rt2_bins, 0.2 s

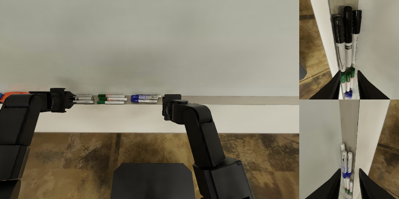R 497 -49 92, 59 17 -79, -80 0 -60, 30. L 533 390 70, 53 -21 -82, 84 0 54, 29. Base. Camera 218 26 622, 50 0 -87, 0 -100 0

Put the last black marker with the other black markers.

0 128 128 128 128 128 128 173 122 129 135 130 124 129 181 128 128 128
